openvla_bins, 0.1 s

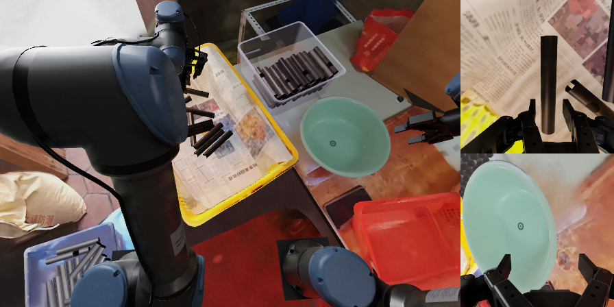R 546 -56 706, -55 23 80, 82 35 46, 88. L -177 -266 884, -3 38 92, -25 89 -38, 38. Camera 752, 3 -38 -92

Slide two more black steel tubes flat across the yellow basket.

128 128 128 128 128 128 255 128 126 124 128 128 128 112
